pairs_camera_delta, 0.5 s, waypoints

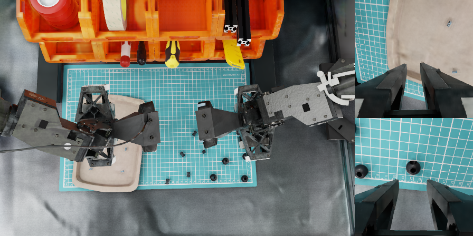R 152 25 770, -2 19 98, -13 -97 18, 28. L -149 1 720, 0 -17 99, 6 98 17, 11. Camera 800, 3 -18 -98

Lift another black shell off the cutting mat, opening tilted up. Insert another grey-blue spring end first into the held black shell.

R: position x=+0 y=+0 z=+0 grip=+1 | L: position x=+26 y=+23 z=+33 rotation rx=-15.4 ry=-3.1 rz=+18.4 grip=-1
